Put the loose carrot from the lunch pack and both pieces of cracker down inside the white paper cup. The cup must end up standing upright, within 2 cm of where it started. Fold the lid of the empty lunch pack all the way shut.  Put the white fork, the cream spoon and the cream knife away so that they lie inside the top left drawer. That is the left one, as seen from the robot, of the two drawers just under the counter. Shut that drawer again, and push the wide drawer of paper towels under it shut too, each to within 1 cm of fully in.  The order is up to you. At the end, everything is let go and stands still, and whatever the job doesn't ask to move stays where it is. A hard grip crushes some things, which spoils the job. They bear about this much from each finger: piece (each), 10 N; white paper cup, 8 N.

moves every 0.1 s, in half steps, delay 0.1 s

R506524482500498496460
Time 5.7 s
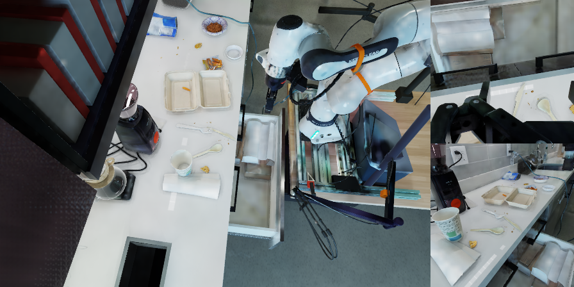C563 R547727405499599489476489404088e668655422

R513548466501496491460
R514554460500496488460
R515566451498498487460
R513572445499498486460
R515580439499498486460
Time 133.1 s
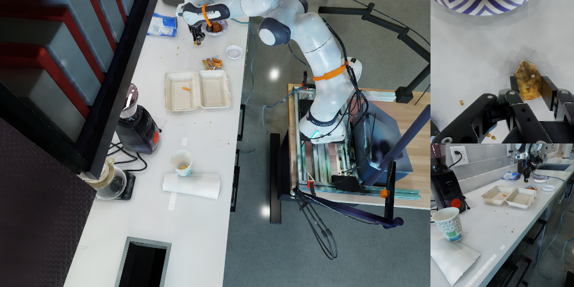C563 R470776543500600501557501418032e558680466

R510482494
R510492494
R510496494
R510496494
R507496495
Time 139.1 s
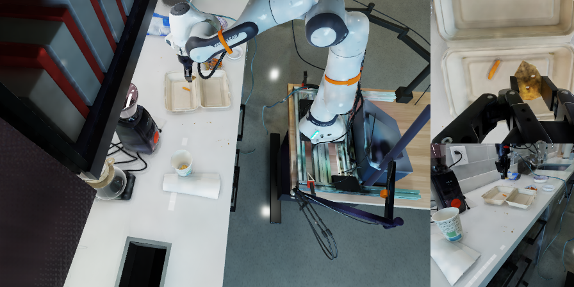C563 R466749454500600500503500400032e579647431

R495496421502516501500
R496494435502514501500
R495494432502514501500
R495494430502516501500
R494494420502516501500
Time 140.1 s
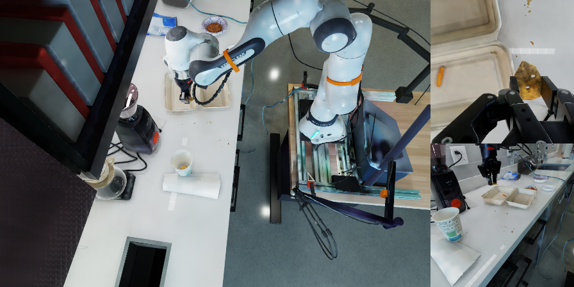C563 R466749424500600500487500401032e580646425

R491496432502514501500
R490496429502516501500
R488496426502516501500
R486496417500516500500
R483496414500516500500
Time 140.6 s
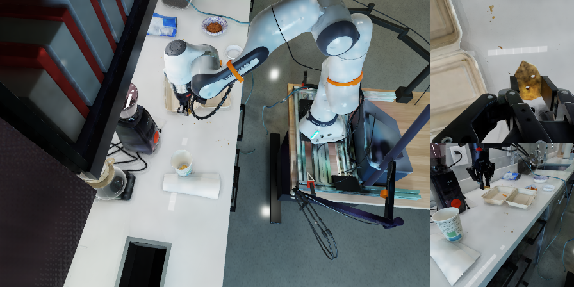C563 R466749408500600500479500402032e580646422

R480496423500516500500
R476496421500516500500
R472498417501518498500
R471502423501516498500
R470504417501516498500
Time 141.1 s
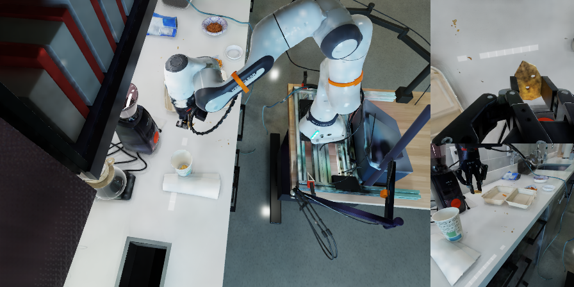C563 R467748392499600500471500404032e579646418

R471504416500516496500
R469504422500516496500
R471504418500516496500
R473504419501516494500
R475502423501516494500
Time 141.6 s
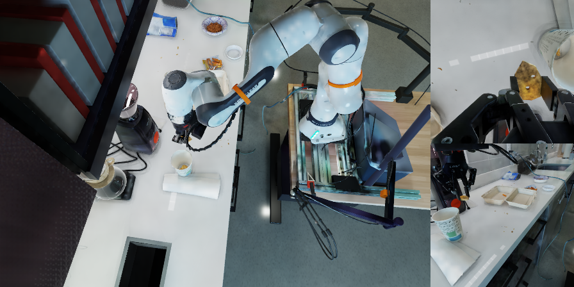C563 R465748376497600499463498407032e576648414

R478502446501512494500
R480502456501510494500
R479502465502510492500
R481502466502510492500
R481502468502508492500
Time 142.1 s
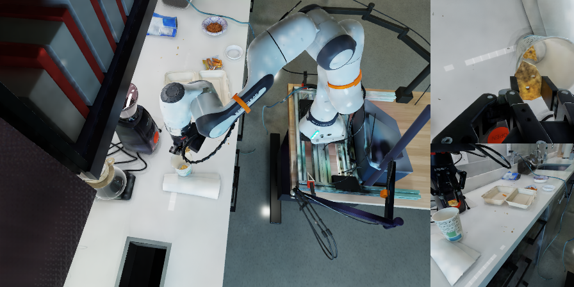C563 R464748366497600499458498409032e573650411

R482504471504508493500
R484504477504506493500
R484504479503506495500
R486504480501506494500
R486504480501506494500
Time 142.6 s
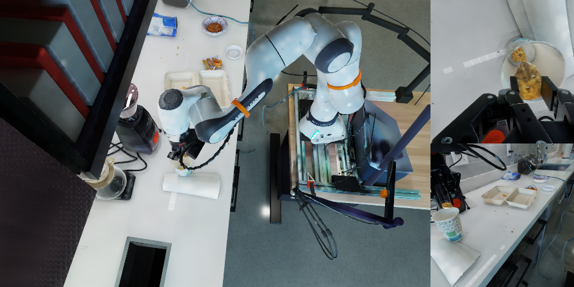C563 R463748361497600499456498410032e572652410

R486504485502506492500
R485504489502504492500
R485504494504504493500
R486504496503504495500
R488504497503504495500
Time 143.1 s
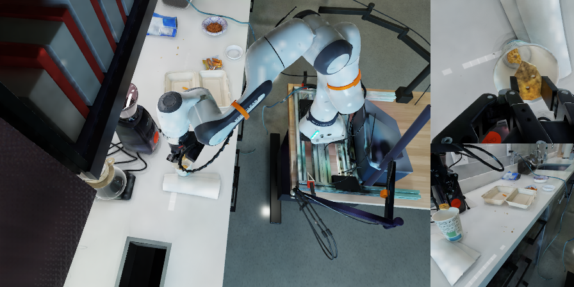C563 R463748360497600499455498411032e571653409

R489502498501504494500
R487500499
R485496498
R486492496
R492490498
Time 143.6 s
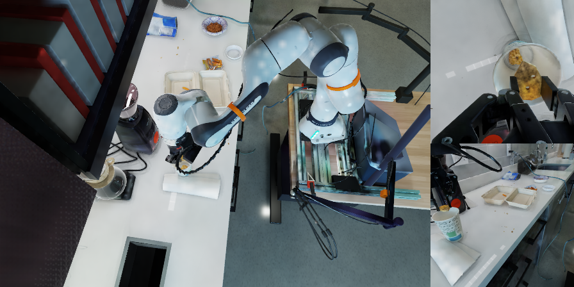C563 R462749360500600500454501411032e569654408

R497492498
R501494498
R504498500
R504500500
R504500500
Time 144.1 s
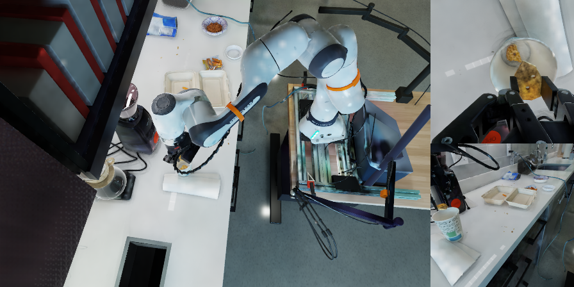C563 R461748359500600500454500411032e568655408

R505500499
R505500499
R505500499
R504500500
R504500500
R503500502
R503500502
R503500502
R503500502
R503500502
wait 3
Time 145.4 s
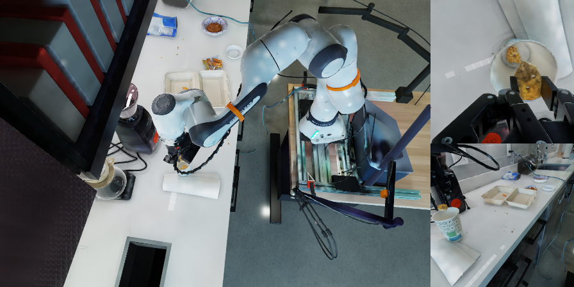C563 R462748359500600500453500412032e568655408

hold
hold
hold
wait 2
R500518500
R502536501
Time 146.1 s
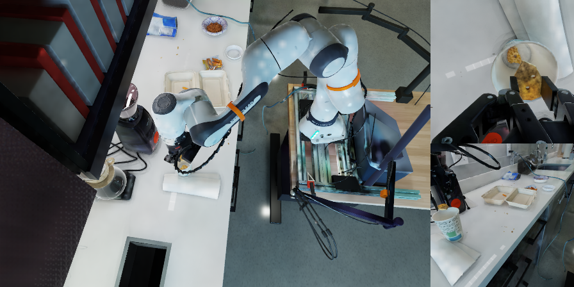C563 R462748359500600500453500411032e569654408

R502546501
R498552499
R494538499
R490536497
R487534495
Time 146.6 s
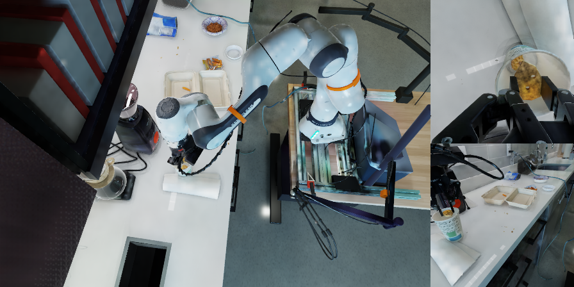C563 R464755360501600500454501411032e568654408

R487534495
R484530495
R484528495
R484528495
R484528495
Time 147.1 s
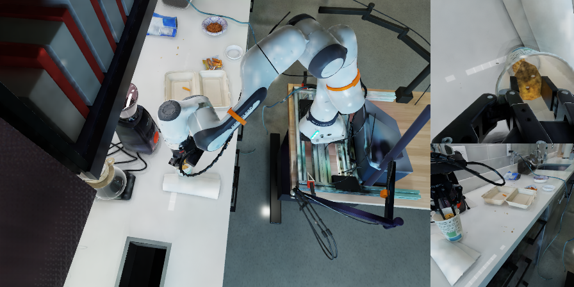C563 R464758360501600500454501411032e568655408

R485530494
R482528494
R482524494
R482518494
R484514495
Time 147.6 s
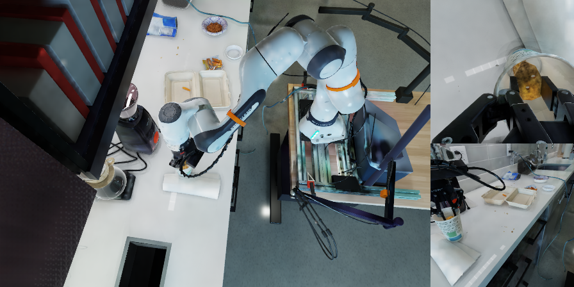C563 R464761360501600500454500411032e567656408

R484512495
R484512495
R486510496
R488508497
R489502498
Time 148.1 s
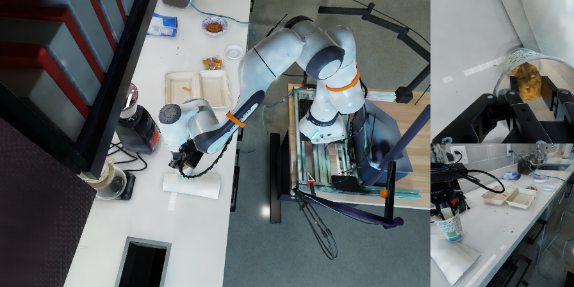C563 R464763360501600499454500411032e566656407

R491498499
R491496499
R494496499
hold
hold
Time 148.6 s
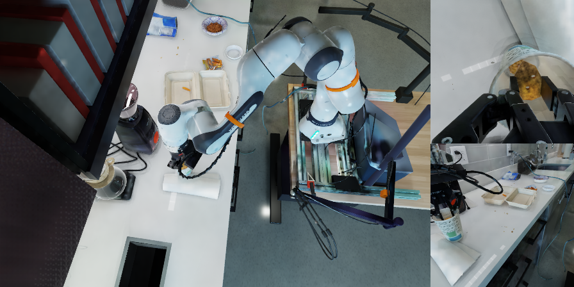C563 R462763360500600499454499411032e566657407

hold
R504500500
R504500500
R504498500
R504498500
R504498500
R503498502
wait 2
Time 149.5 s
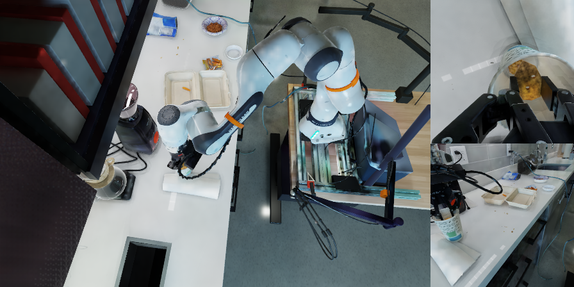C563 R462763359500600500454500411032e565657407

hold
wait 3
R502500501500500500506
R502500501500500500506
hold
hold
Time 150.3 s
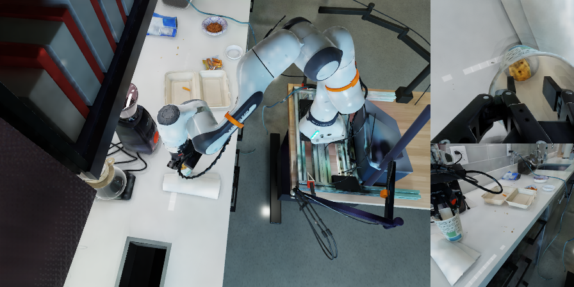C563 R462763360500600500454500411038e565657407

hold
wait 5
R502466501500500500491
R502430501500500500491
R500392500500500500494
R500366500
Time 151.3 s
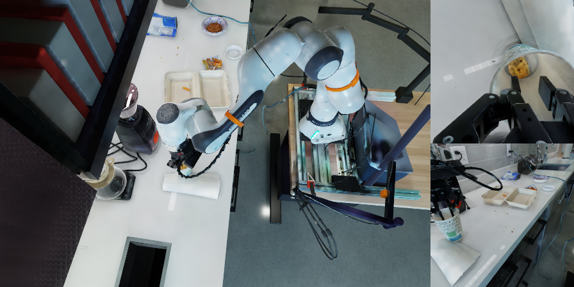C563 R462759360501600500454500411029e566656408

R501366522
R502376545
R499428569498498499491
R499472585498496499491
R499506590497496498494
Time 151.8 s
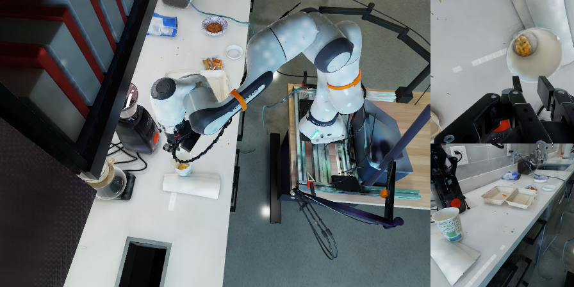C563 R461736369499600502452501412020e572651411

R506520566497496498500
R508526565496496500500
R508526565495494501500
R505526575494494503500
R504520560494496503500
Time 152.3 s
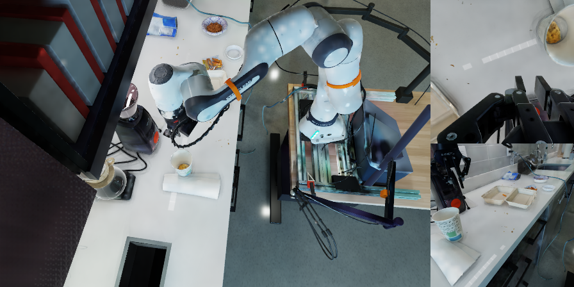C563 R461740384502600504453504412020e573650415

R503520562493496505500
R504522565493496505500
R503526574493496505500
R503520558493496505500
R502522559493496505500
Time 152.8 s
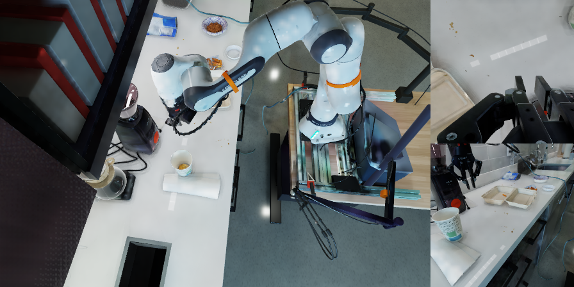C563 R461745399503600504453505412020e573649418

R502522564492496507500
R501526574492496507500
R501520558492496507500
R501520561493498505500
R500520563493496505500
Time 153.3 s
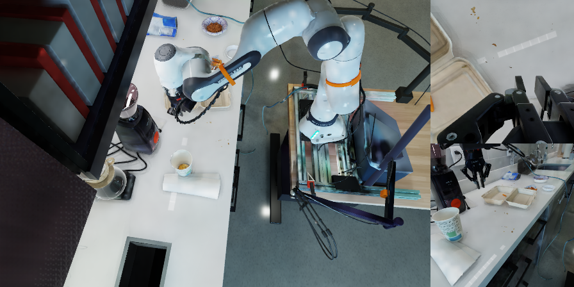C563 R461749412503600504453505412020e574649422

R499524573492496507500
R497520556492496507500
R497522561493498508500
R495524564494498506500
R493530572494496506500
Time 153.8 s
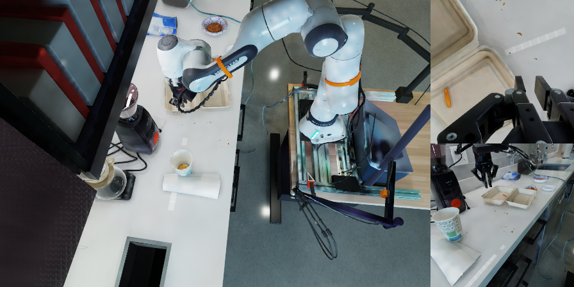C563 R461753426503600503453504412020e573649425

R492526558494496506500
R488530560493496508500
R485532565493496508500
R486536575493496508500
R485530561494498506500
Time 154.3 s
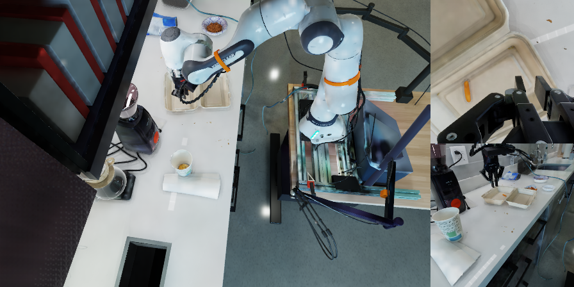C563 R462756440503600503453504412020e572650428

R486532564494498506500
R482532566494496506500
R479532571493496508500
R478528561493496508500
R477526556495498509500
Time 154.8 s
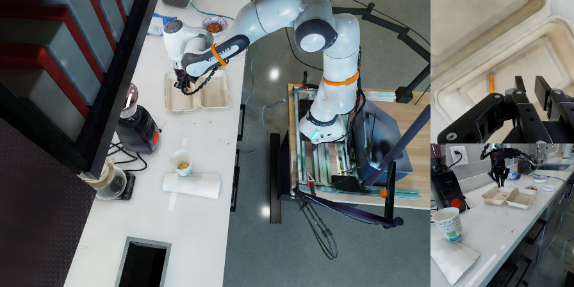C563 R463761454504600502453503412020e570651432

R473522547496498507500
R471518541496496507500
R470516536496496507500
R472514532496496507500
R472514528496498507500
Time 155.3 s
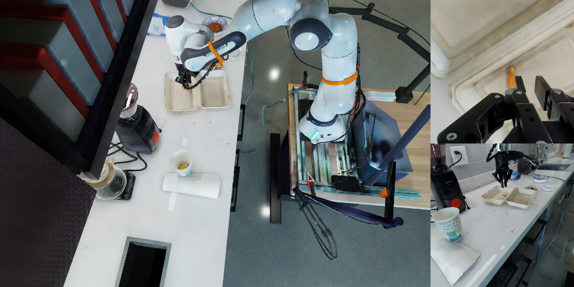C563 R463764461504600502453503412020e569653434

R472512523496498507500
R473512522496498507500
R473512522496496507500
R473512522498496508500
R474510517498496508500
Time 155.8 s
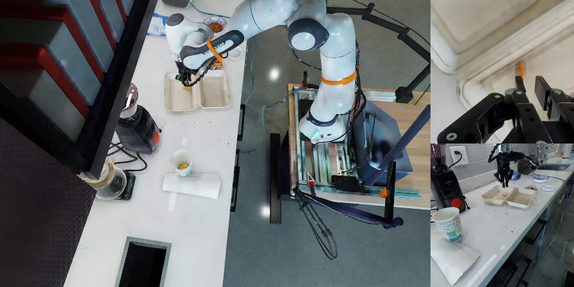C563 R462765465504600502453503412020e568654436

R475508511498498508500
R475506506496498507500
R474504505496498507500
R474504505496498507500
R476506505496496507500
R479506504499498506500
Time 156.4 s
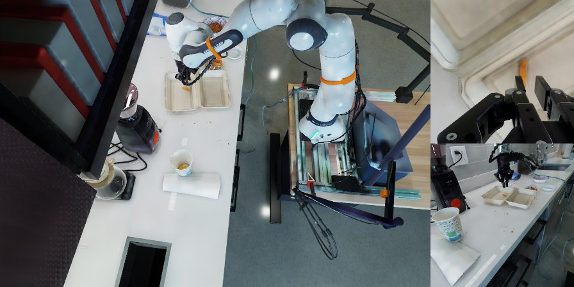C563 R461766466502600501453502412020e567655436

R486506504
R491502499
R498500496
R500498496
R502498497
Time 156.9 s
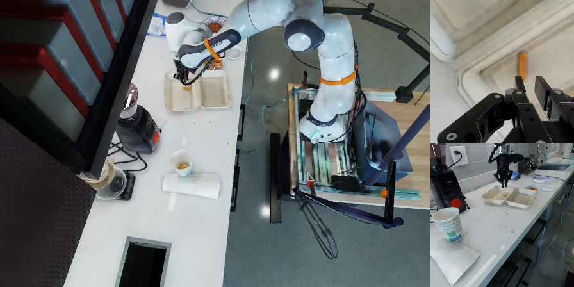C563 R459767467500600501454501411020e566656436

hold
hold
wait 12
R501522498500494500500
R501544498497490501500
R499560497497490501500
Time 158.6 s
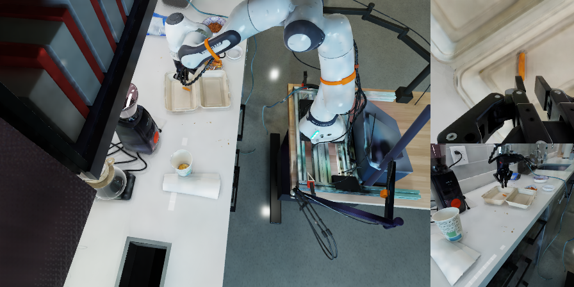C563 R459767467500600501455501411020e565656436

R498570496497492501500
R494568499
R494564499
R492554498
R492546498
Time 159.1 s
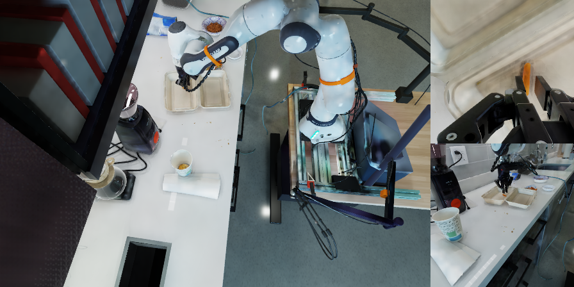C563 R460777467501600501457501410020e563658437

R492532498
R492522498
R492516498
R494512499
R493510500
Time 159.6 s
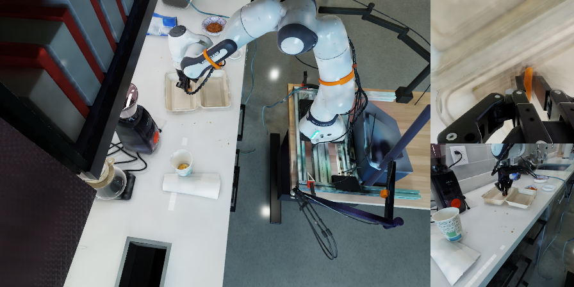C563 R460781466500600501457501410020e561659437

R494508503
R495504504500500500487
R496502502500500500487
R495498501500500500490
R495498501
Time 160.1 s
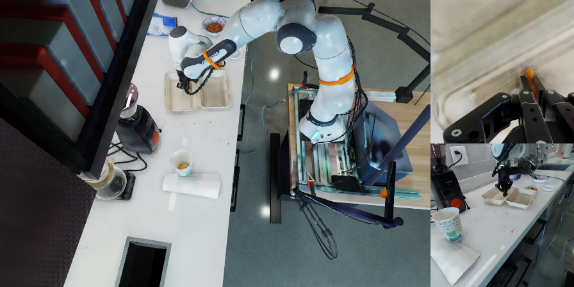C563 R460782466500600500458500409008e561660438

R495498501
hold
hold
hold
hold
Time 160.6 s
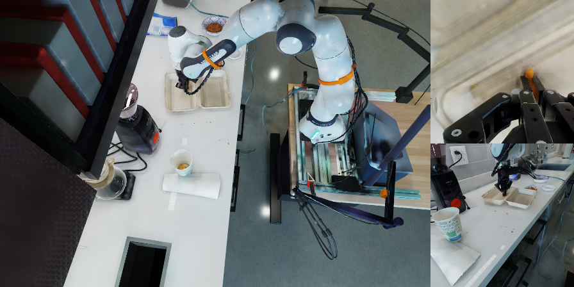C563 R458782467500600500458500409008e561660438

hold
R501480498
R498460499
R498442499
R499428497
R503420495499500497491
R506418494501500498491
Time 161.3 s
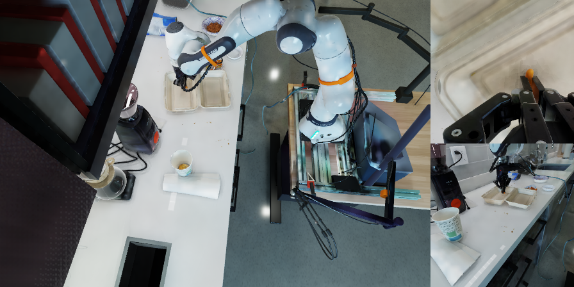C563 R456774467499600500458499409008e561659438

R510440494501500498491
R515462495
R516480496
R518490497
R517492498
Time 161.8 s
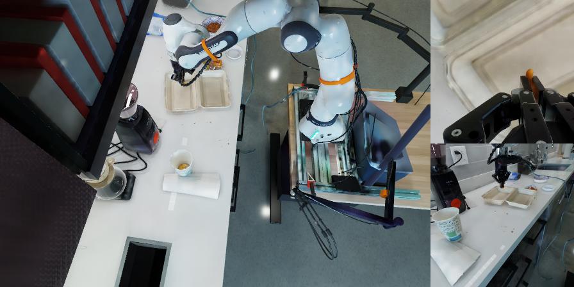C563 R455768467498600500458499409008e564658437

R517492498
R515492497
R513492498
R510494499
R509498501
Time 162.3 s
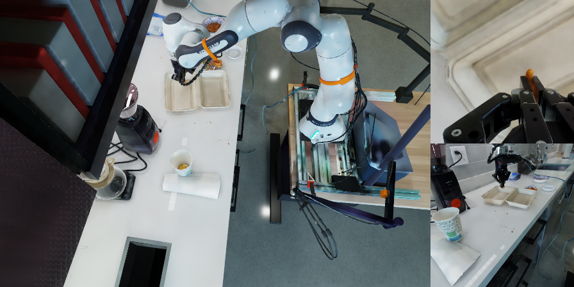C563 R456767466499600499458499409008e564657437

R507500500
R505502499
hold
hold
hold
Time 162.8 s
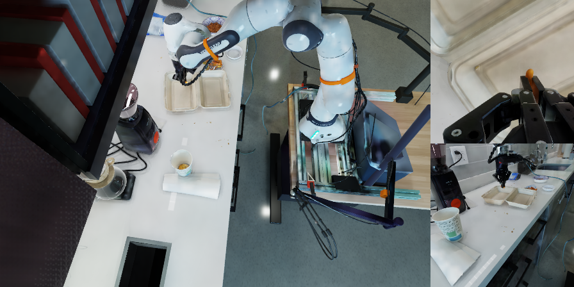C563 R457767466500600500458500409008e565656437

R496500502
R496500502
R496500502
R496500502
R496500502
R496500502
R496500502
R496500502
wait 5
R496464495501488498491
R490428489501476498491
R490402462499462497491
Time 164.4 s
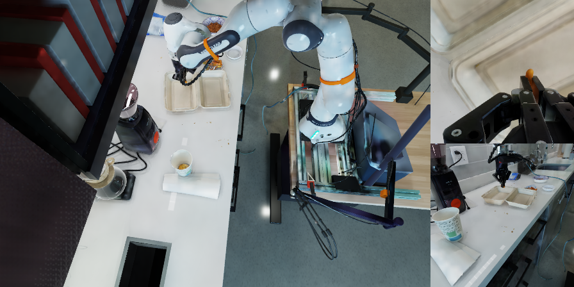C563 R456764467499600501461501408008e566655436

R493388433498452496491
R500414412498452496491
R506444402499456495491
R511470398499460495491
R513490426500470493491
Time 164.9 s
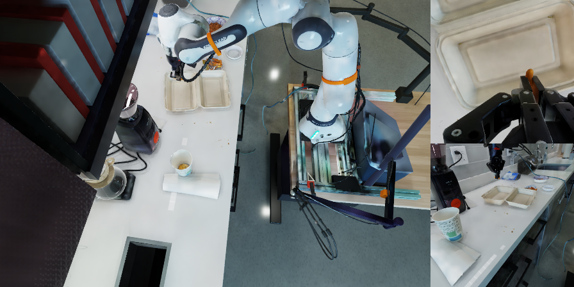C563 R454749452497600501485500401008e570652433

R517500427500472493491
R521502424500472493491
R524500412499468495492
R523498425500474496491
R524496424500474496491
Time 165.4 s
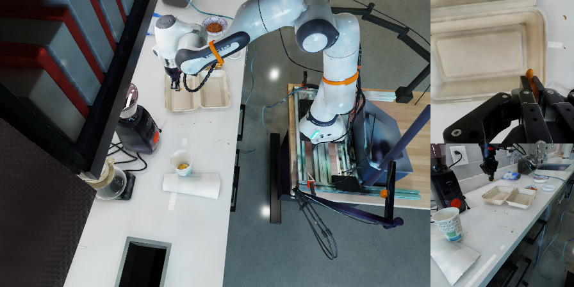C563 R454749438499600500501500400008e571651430

R523496421500472496492
R522498411500470496491
R519498428499474497492
R518498425499474497492
R518498422499472497492
